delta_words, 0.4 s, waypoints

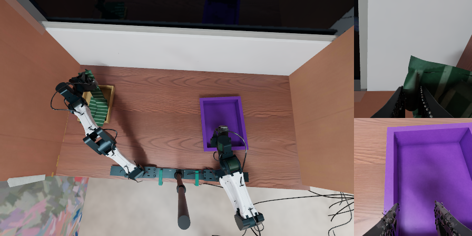R 238 966 168, 1 66 75, 100 0 -2, 37. L -550 887 501, 5 23 97, 20 95 -24, 11. Camera 1164, 0 97 26, 100 0 0

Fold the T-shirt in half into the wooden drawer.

R right 0 tipaway 0 open 1 L away 1 tipaway 0 close 11
